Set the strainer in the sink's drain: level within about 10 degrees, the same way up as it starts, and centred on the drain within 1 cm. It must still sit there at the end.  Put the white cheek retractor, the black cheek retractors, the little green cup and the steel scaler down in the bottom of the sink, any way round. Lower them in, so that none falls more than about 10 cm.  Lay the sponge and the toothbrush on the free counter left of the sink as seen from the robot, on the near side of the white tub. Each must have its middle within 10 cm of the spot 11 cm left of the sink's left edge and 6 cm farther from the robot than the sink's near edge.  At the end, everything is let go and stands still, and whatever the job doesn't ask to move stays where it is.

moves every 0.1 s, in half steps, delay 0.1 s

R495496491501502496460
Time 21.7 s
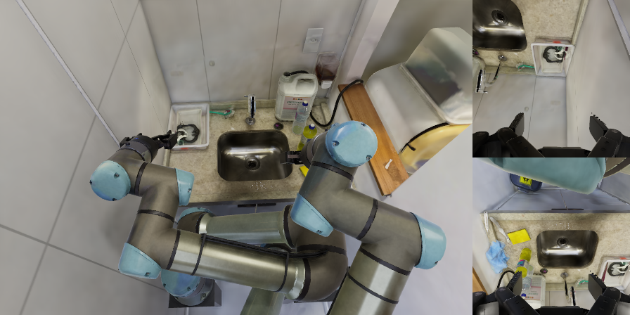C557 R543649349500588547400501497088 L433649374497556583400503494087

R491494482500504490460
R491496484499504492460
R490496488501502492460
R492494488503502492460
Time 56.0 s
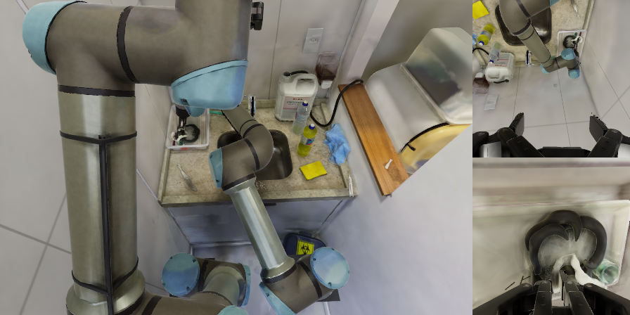C557 R421751461479598493501493400013 L488567376491571570401490497087

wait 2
R500490498
R500478498
R500468498
R498460502
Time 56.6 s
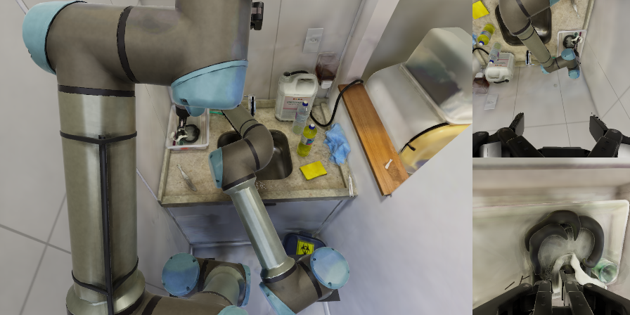C557 R422750461479598493501493400013 L488567376491571570401490497087

R498462502
R498462500
R498462500
R498460500
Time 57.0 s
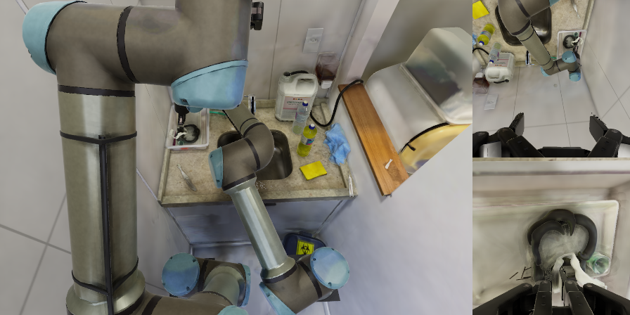C557 R422744461479598493501493400012 L488567376491571570401490497087

R498472502
R500484500
R500494500
R500494500
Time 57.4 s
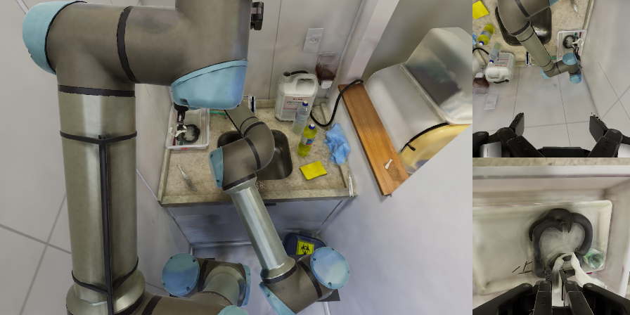C557 R422741461479598493501493400012 L488567376491571570401490497087

R498494502
R498494502
hold
hold
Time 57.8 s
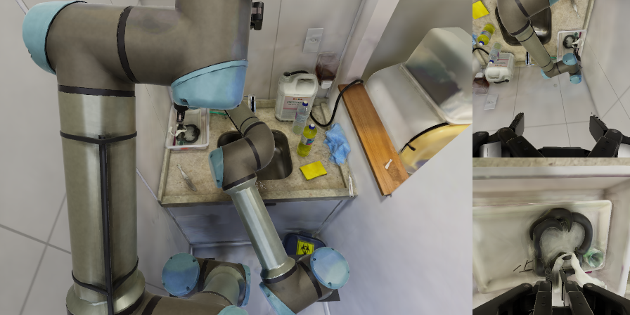C557 R421740461479598493501493400012 L488567376491571570401490497087

hold
R502500498
R511498496
R524494492
R537488488
R548486480
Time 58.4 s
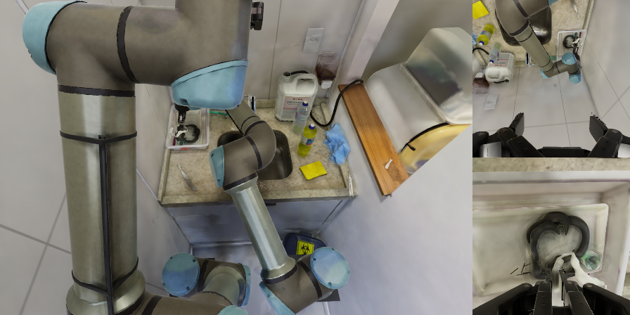C557 R424740460479598493501493400012 L488567376491571570401490497087

R558486469
R570484459
R577486450
R582488437
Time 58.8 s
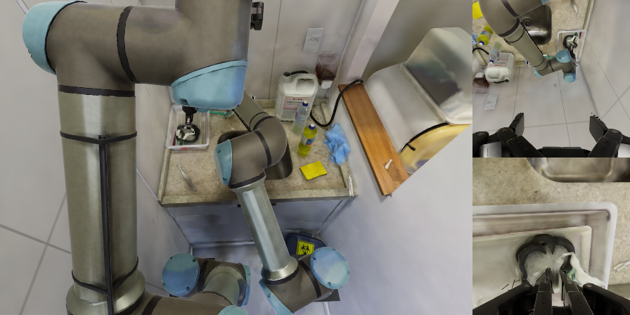C557 R435737453479598493501493400012 L488567376491571570401490497087

R586492425
R587494415
R586498409
R583500405
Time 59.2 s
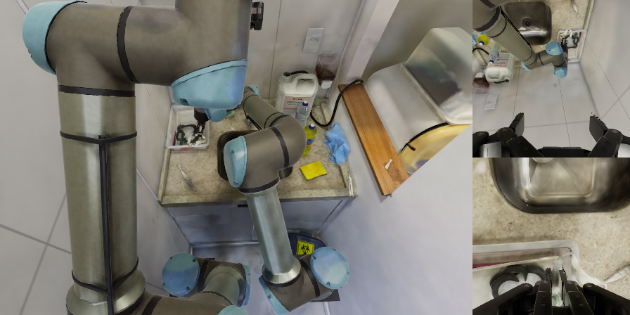C557 R450736439479598493501493400012 L488567376491571570401490497087

R580504402
R573506407
R563508413
R551506428
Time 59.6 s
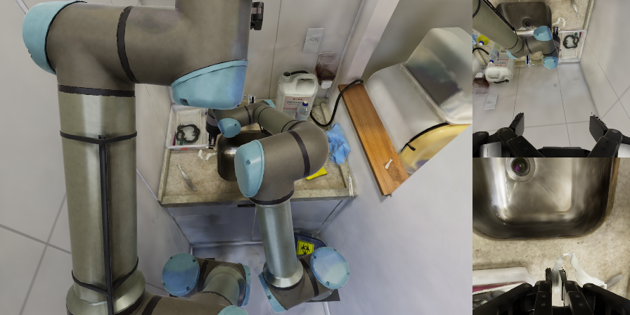C557 R464737422479598493501493400012 L488567376491571570401490497087

R538504444
R522502465
R511502486
hold
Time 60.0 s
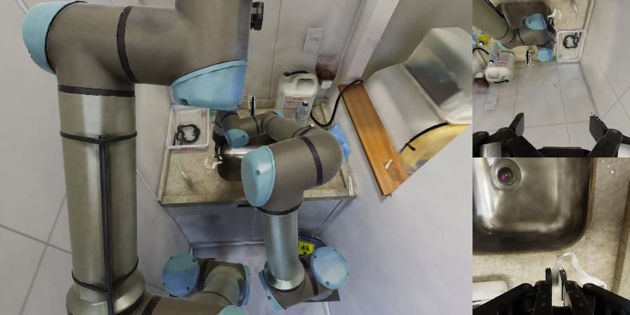C557 R470738412479598493501493400012 L488567376491571570401490497087

hold
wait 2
R524528514498506498490
R586600543495520495490
R671692568489540492490
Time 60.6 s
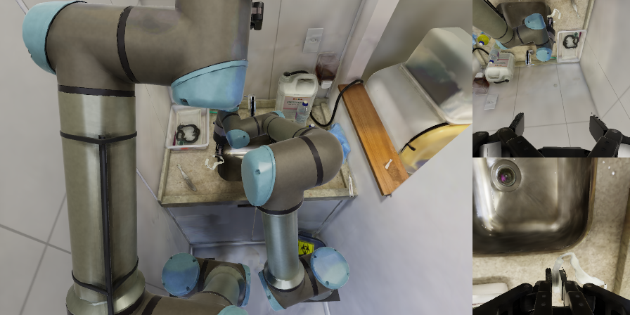C557 R473741413479598493499493400012 L488567376491571570401490497087

R638654548491532494490
R665676530489536492490
R684692505489540492490
R666670502489536492490
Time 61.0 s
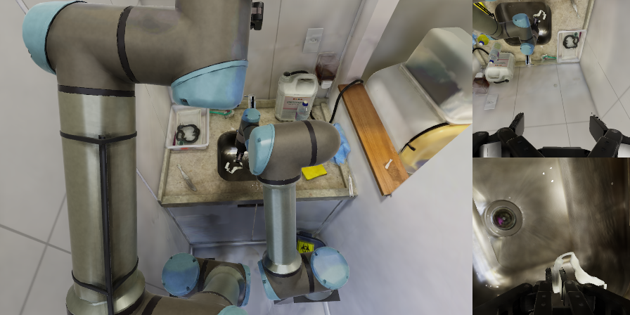C557 R501772422482598492477487404012 L488567376491571570401490497087

R629630479490530496490
R585586480492520497490
R572572480494518497490
R517518495
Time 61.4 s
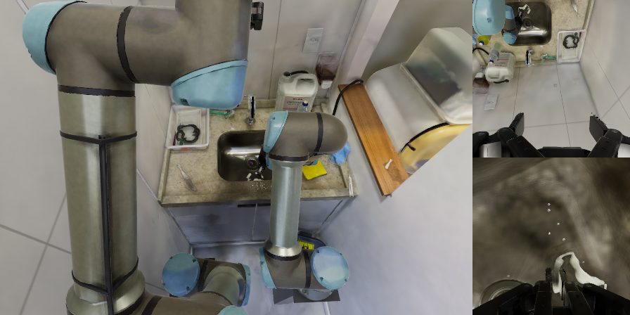C557 R525796419483598489458483411012 L488567376491571570401490497087

hold
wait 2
R500510500
R500516500
R500518500
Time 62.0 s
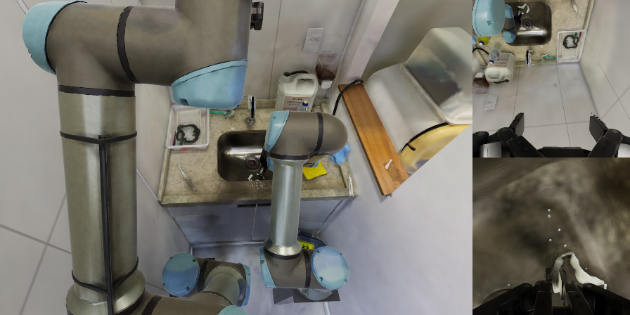C557 R526798419483598489457483411012 L488567376491571570401490497087

R500516500
R500516500
R500512500
R500506500500500500514
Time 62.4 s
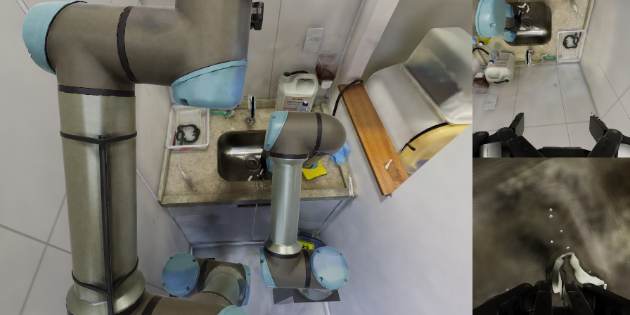C557 R526801419483598489457483411012 L488567376491571570401490497087

R500504500500500500511
R500504498500500500511
hold
R500494500
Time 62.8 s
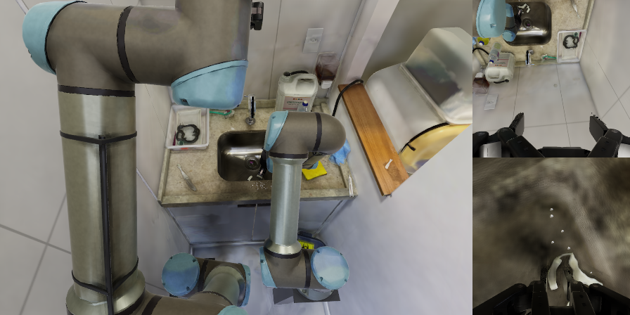C557 R526801419483598489457483411024 L488567376491571570401490497087

R500488500
R500478500
R500474500
R500472500500500500520
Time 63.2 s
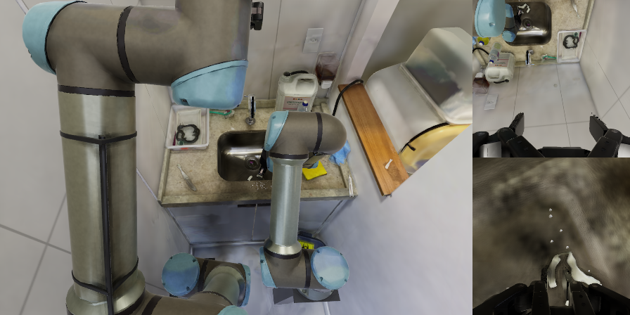C557 R526799419483598489457483411023 L488567376491571570401490497087

R500472500500500500520
R500480500500500500520
R500490500500500500508
hold
